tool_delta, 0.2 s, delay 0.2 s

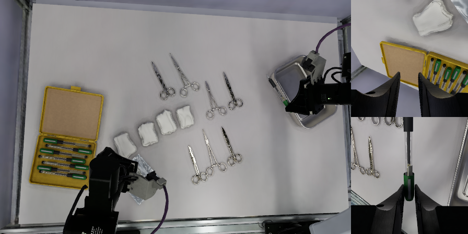R 446 714 112, -49 86 13, 80 39 46, 13. L -89 702 -33, 17 85 50, -12 52 -84, 25. Camera 850, 13 99 10, 99 -13 0

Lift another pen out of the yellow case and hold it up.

R499560470480504494487 L456524485490477480501
